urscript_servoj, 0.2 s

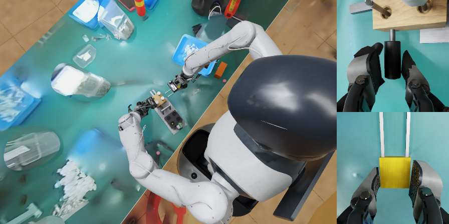R joints 3 -61 -53 -75 -16 -18 7, 421 -159 14, 10 41 -91, 97 -24 -1, 39. L joints 24 -72 10 -40 84 -25 28, 496 63 26, 17 -68 -71, -88 22 -42, 22. Camera 215 203 1179, 12 -16 -98, -77 -63 1
servoj([0.0504, -1.0576, -0.9309, -1.3066, -0.2706, -0.3192, 0.1243]) # right
rq_move(172) # right
servoj([0.4263, -1.2603, 0.1827, -0.6943, 1.4594, -0.4404, 0.4873]) # left
rq_move(208) # left

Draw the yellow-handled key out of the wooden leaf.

rq_move(142) # right
rq_move(179) # left
